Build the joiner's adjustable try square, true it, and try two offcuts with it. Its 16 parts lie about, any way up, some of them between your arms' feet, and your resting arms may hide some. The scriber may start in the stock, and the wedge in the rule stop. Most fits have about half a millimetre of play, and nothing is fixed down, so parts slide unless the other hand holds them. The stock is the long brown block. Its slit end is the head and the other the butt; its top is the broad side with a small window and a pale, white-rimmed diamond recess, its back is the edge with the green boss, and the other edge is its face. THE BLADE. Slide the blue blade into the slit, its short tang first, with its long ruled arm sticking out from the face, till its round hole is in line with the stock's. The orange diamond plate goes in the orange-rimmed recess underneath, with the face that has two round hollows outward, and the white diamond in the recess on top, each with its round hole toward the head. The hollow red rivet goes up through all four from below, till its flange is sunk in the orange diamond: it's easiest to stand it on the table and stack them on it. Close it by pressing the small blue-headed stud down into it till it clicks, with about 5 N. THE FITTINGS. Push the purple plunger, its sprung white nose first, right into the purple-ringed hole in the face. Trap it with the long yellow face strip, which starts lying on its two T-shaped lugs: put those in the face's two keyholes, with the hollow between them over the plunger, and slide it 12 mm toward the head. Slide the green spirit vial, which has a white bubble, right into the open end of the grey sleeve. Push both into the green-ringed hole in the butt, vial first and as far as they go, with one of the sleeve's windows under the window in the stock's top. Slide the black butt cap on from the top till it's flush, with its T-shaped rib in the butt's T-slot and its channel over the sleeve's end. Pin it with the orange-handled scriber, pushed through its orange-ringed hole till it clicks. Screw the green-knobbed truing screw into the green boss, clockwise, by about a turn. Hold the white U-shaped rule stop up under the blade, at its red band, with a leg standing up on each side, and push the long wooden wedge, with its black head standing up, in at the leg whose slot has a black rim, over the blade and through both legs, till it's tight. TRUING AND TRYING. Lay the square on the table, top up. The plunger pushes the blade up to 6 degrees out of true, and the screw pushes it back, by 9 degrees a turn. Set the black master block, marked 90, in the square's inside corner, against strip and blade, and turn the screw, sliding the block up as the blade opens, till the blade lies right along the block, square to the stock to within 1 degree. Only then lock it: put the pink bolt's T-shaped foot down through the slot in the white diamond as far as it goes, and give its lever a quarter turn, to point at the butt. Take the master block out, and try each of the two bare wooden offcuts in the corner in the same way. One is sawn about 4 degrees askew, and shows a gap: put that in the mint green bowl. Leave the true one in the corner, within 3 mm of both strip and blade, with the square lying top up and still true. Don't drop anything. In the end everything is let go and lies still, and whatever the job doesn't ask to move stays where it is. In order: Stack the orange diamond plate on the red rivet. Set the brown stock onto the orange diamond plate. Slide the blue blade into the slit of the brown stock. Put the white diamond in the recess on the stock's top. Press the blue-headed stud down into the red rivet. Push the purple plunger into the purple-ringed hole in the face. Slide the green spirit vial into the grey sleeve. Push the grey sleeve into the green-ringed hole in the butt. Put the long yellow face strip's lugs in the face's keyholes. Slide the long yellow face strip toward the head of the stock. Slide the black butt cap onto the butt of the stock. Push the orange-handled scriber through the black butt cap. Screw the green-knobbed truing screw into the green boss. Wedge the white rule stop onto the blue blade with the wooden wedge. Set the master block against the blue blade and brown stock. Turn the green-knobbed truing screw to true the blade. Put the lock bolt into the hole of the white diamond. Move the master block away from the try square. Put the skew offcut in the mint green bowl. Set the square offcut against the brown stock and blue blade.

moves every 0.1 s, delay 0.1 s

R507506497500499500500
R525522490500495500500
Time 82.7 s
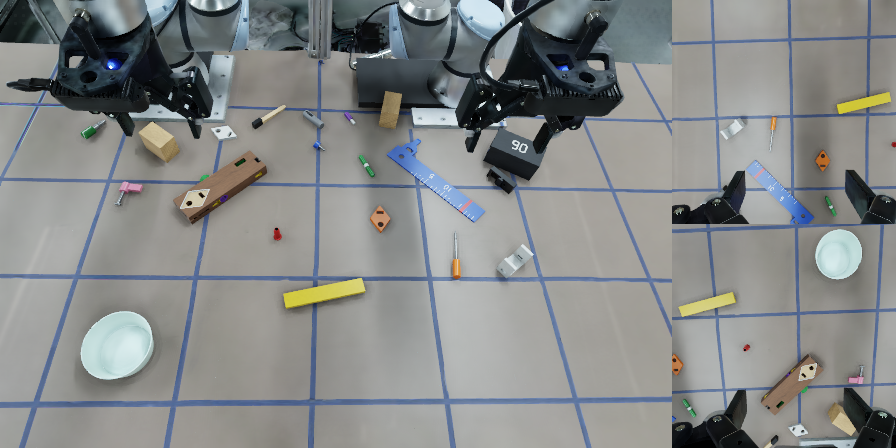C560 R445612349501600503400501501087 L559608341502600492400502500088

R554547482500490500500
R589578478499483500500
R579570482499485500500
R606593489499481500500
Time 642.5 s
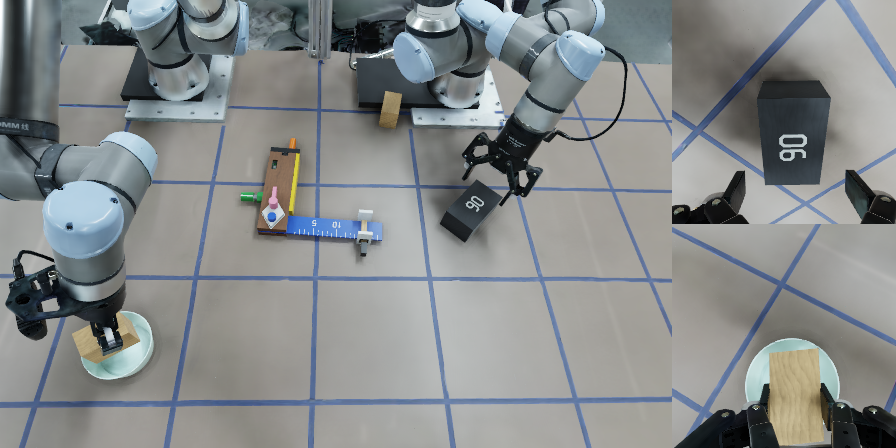C560 R410675297472595483449500586045 L583679373476594475573500431088

hold
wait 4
R501503500
R501506500
R501509500
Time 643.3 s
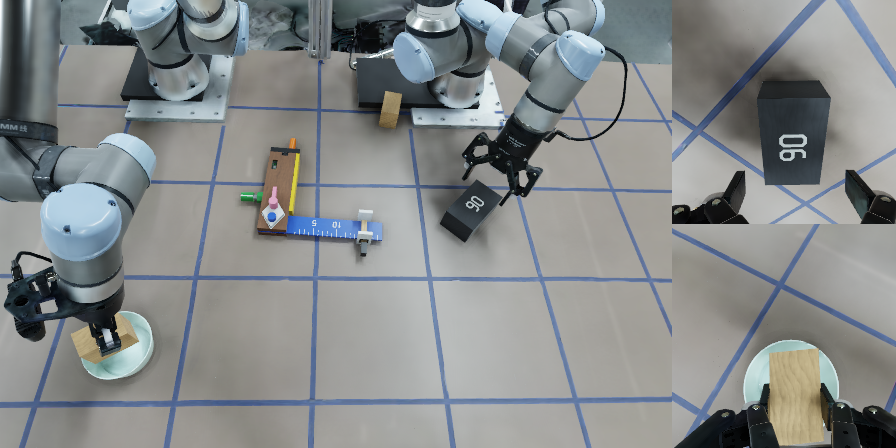C560 R409676297472595483449500586045 L583679373476594475573500431088

R501512501
R501513501
R501513501
R501513500
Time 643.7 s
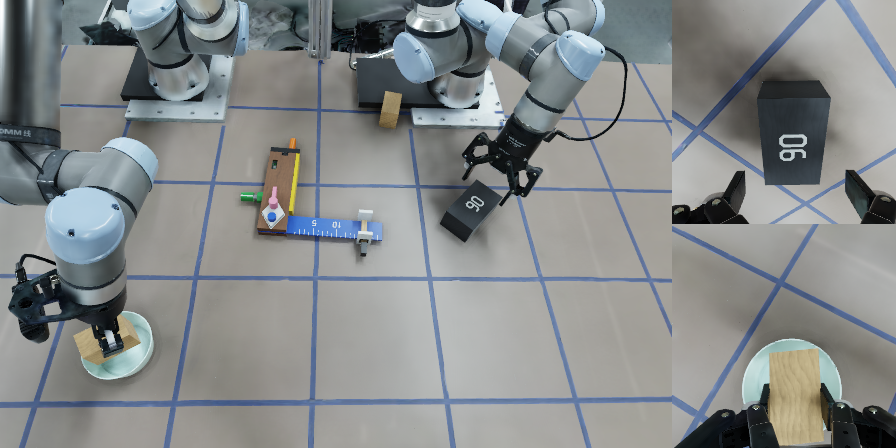C560 R409678297472595483449500586045 L583679373476594475573500431088

R501513500
R501511500
R501510500
R501510501
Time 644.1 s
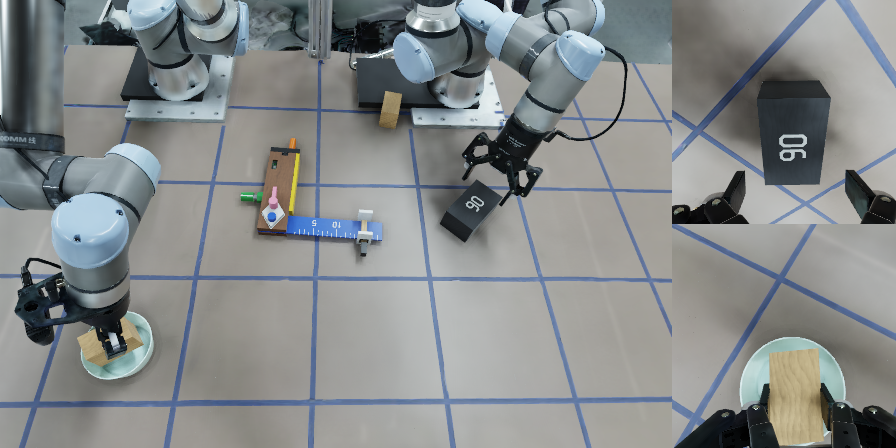C560 R409681297472595483449500586045 L583679373476594475573500431088

R501509501
R500509501
R500508500
R500508500
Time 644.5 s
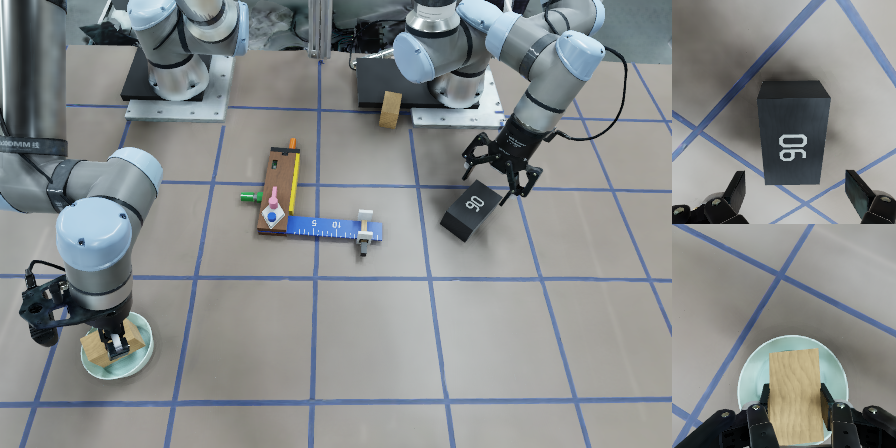C560 R410683297472595483449500586045 L583679373476594475573500431088

R500507500
R500507500
R500506501
R500506501
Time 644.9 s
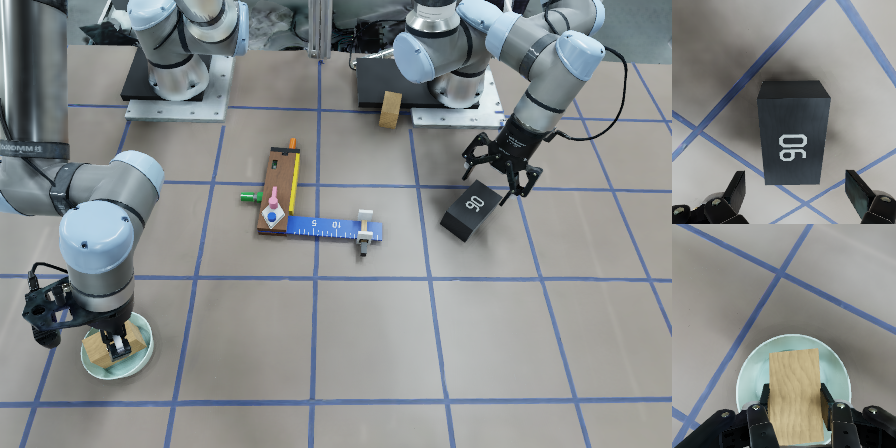C560 R410685297472595483449500586045 L583679373476594475573500431088

R500505501
R500505500
R500505500
R500505500
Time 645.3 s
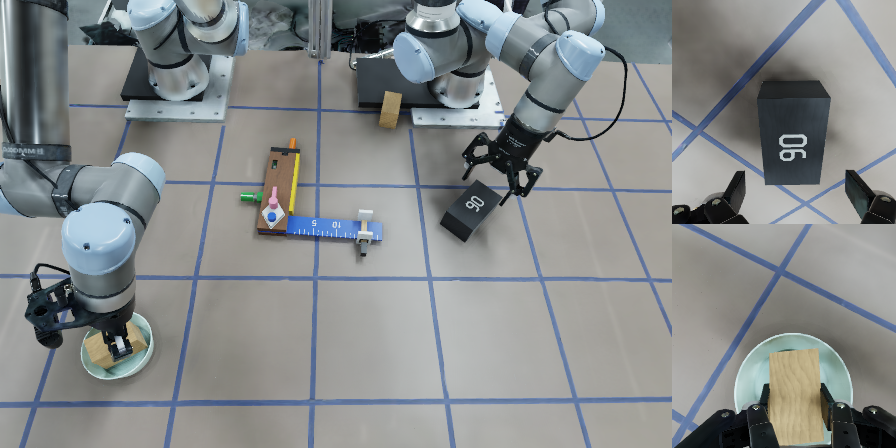C560 R410686297472595483449500586045 L583679373476594475573500431088

R500505500
R500505500
R500505501
R500505501
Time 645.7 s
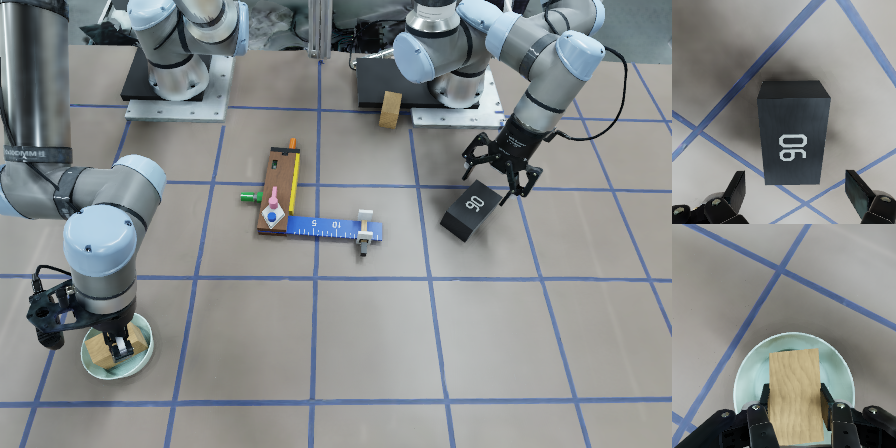C560 R410687297472595483449500586045 L583679373476594475573500431088

R500505501
R500504500
R500503500
hold
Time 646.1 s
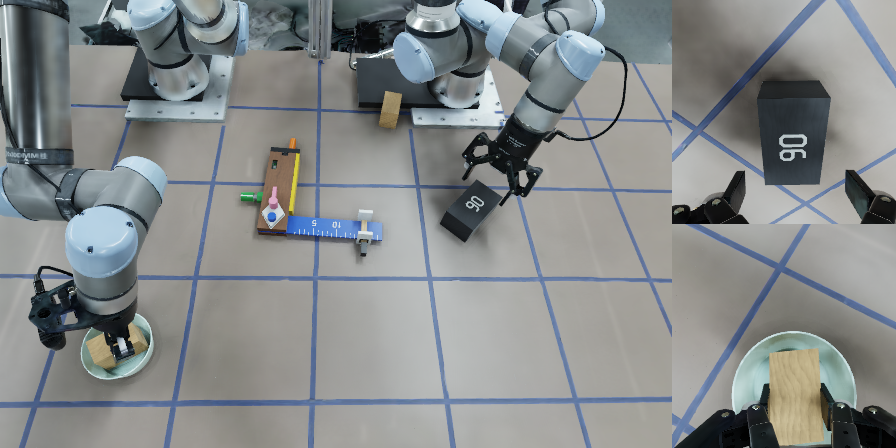C560 R410688297472595483449500586045 L583679373476594475573500431088

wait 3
R500501500
R500502500
R500503501
R500504501
R500503500
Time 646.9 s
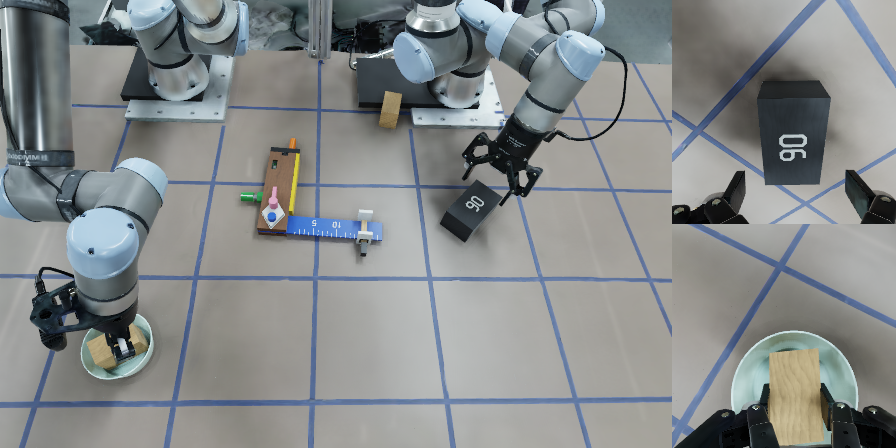C560 R410689297472595483449500586045 L583679373476594475573500431088

R500503500
R500503500
R500504500
R500504500
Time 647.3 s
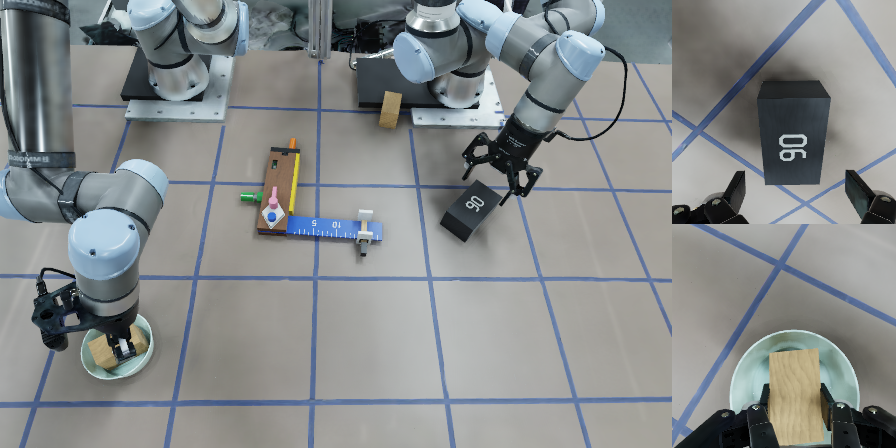C560 R410689297472595483449500586045 L583679373476594475573500431088

R500504500
R500503500
R500500500
hold
